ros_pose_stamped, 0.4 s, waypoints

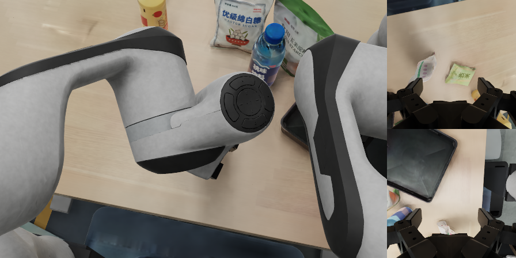R 326 -253 306, -1 2 -100, -100 1 1, 85. L 288 0 223, 23 25 -94, 18 94 29, 85. Camera -21 -70 1031, 36 8 -93, 21 -98 0
right_pose: {position: {x: 0.3260, y: -0.2527, z: 0.3058}, orientation: {x: -0.703, y: 0.711, z: 0.012, w: 0.002}}
right_gripper: {position: 0.0849}
left_pose: {position: {x: 0.2884, y: -0.0003, z: 0.2234}, orientation: {x: 0.108, y: 0.979, z: 0.138, w: 0.100}}
left_gripper: {position: 0.0849}

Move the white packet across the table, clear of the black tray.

left_pose: {position: {x: 0.2827, y: -0.0582, z: 0.1952}, orientation: {x: 0.312, y: 0.931, z: 0.160, w: 0.101}}
